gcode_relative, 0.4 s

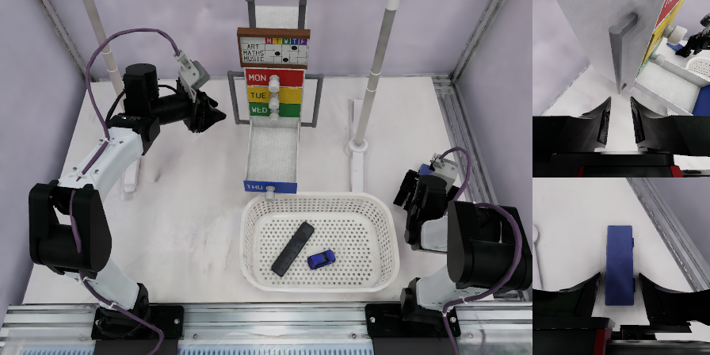R 308 -389 19, 77 -38 -50, -44 -90 0, 76. L 435 126 235, 51 -81 -28, -85 -53 -3, 36. Camera -175 0 944, 51 2 -86, 0 -100 -2

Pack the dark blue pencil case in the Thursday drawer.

T1 G91 G1 X-0.3 Y-0.2 Z-0.2 A0.0 B0.0 C0.0 S71.2
T2 G91 G1 X1.1 Y0.6 Z0.0 A0.1 B0.0 C0.2 S36.3
